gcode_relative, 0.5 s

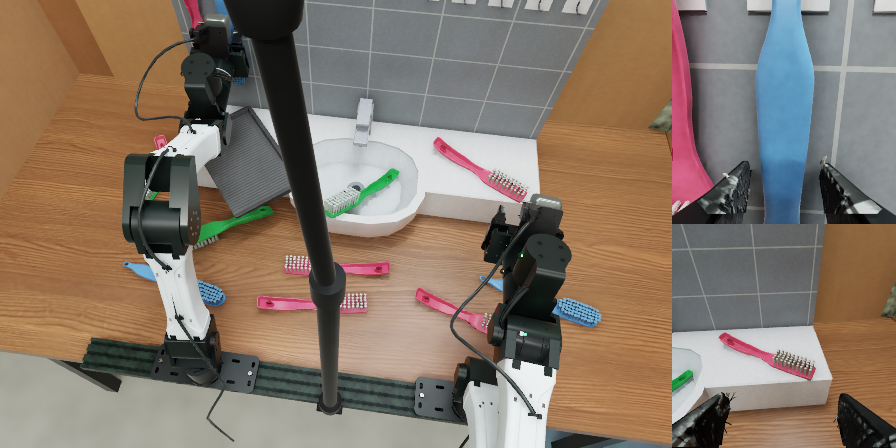R 253 -277 286, 96 -10 -25, -11 -99 -1, 57. L 588 293 340, 98 3 18, 4 -100 -1, 44. Camera -210 -34 981, 51 7 -86, 13 -99 0

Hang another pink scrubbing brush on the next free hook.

T1 G91 G1 X0.0 Y0.0 Z0.0 A0.0 B0.0 C0.0 S56.6
T2 G91 G1 X-45.4 Y20.8 Z-19.5 A-3.9 B10.4 C1.2 S44.3
